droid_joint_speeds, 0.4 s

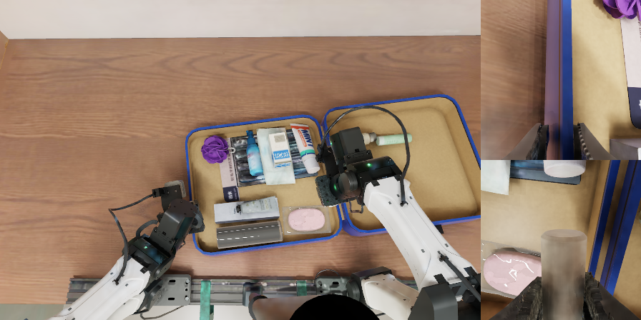R joints 14 77 48 -53 -3 -1, 232 -184 105, 13 8 -99, 25 -97 -4, 25. L joints -35 50 7 -7 -12 -44, 206 160 44, 64 -16 -75, 13 -94 31, 15. Camera 18 16 914, 34 2 -94, 1 -100 -2

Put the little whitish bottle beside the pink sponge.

[0.18, 0.24, -0.23, 0.44, 0.09, 0.23, 0.81, 0.00, 0.00, 0.00, 0.00, 0.00, 0.00, 0.92]
